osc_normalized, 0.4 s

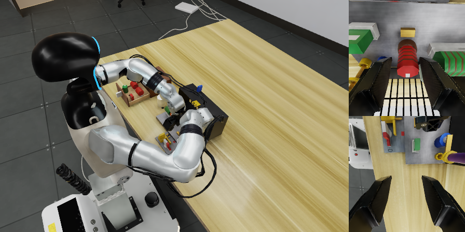R 267 -114 122, -2 27 -96, 100 3 -1, 43. L 309 -7 52, 25 1 -97, -6 100 -1, 37. Camera -16 -480 790, 33 56 -76, 86 -51 0

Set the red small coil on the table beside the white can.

[0.000, 0.000, 0.000, 0.000, 0.000, 0.000, -0.11, -0.003, 0.009, 0.007, 0.000, 0.010, 0.014, 1.00]
